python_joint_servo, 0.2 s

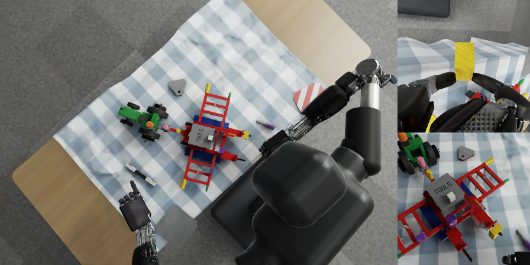R joints -61 -74 81 -130 49 5 -7, 130 -57 79, -2 58 -82, -9 81 58, 16, tips 17 30 144, 0 73 138, -2 40 81, -17 39 79, -33 39 78. L joints -76 91 -91 -99 -2 20 42, 382 325 144, 64 -29 -71, 56 -45 69, 45, tips 7 19 147, 22 86 138, 14 40 79, 28 40 75, 44 41 72. Camera 292 112 1104, 7 -7 -99, -70 -72 0
right.servo_j([-1.072, -1.287, 1.419, -2.274, 0.861, 0.088, -0.125])
right.gripper.move(0.016)
right.move_thumb(0.017, 0.030, 0.144)
right.move_index(0.000, 0.073, 0.138)
right.move_middle(-0.002, 0.040, 0.081)
right.move_ring(-0.017, 0.039, 0.079)
right.move_little(-0.033, 0.039, 0.078)
left.servo_j([-1.332, 1.582, -1.583, -1.723, -0.029, 0.341, 0.732])
left.gripper.move(0.045)
left.move_thumb(0.007, 0.019, 0.147)
left.move_index(0.022, 0.086, 0.138)
left.move_middle(0.014, 0.040, 0.079)
left.move_ring(0.028, 0.040, 0.075)
left.move_little(0.044, 0.041, 0.072)

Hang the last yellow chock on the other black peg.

right.servo_j([-1.056, -1.305, 1.381, -2.279, 0.687, 0.061, -0.101])
right.gripper.move(0.000)
left.gripper.move(0.048)
